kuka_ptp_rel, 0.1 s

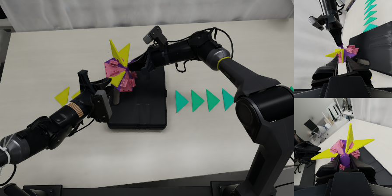R joints 18 118 -87 67 58 -72, 400 9 192, 9 84 -53, 83 -36 -42, 26. L joints -33 79 -28 5 -26 60, 313 86 206, 77 -54 -34, -50 -18 -85, 22. Camera -4 2 762, 44 -5 -90, -3 -100 4

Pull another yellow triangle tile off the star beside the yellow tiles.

R: GRIP(0.0)
L: PTP_REL {A1 0.08, A2 1.39, A3 -0.77, A4 0.26, A5 -0.40, A6 -0.16}
L: GRIP(22.3)
